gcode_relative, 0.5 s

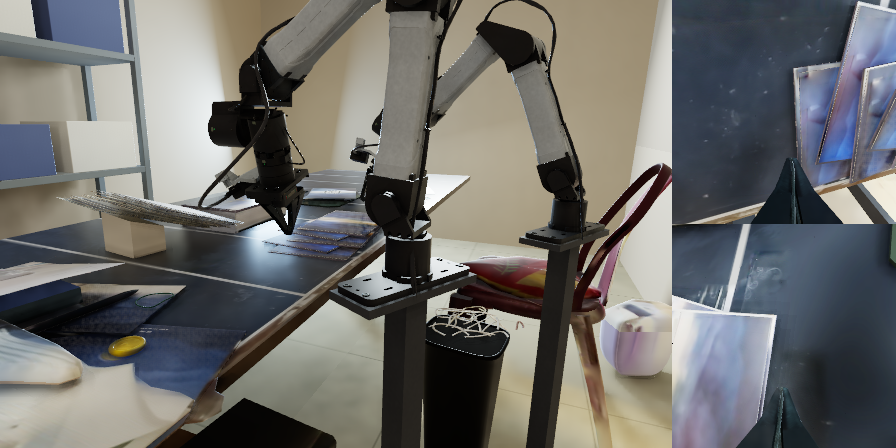R 423 -55 54, 35 51 -78, 60 -77 -23, 0. L 230 287 59, 13 -24 -96, 47 -84 27, 0. Camera -390 647 230, 78 -59 -23, -60 -80 0

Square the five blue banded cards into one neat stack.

T1 G91 G1 X-5.9 Y0.6 Z-12.1 A-0.1 B-0.1 C-0.1 S0.0
T2 G91 G1 X-2.5 Y-5.0 Z-13.4
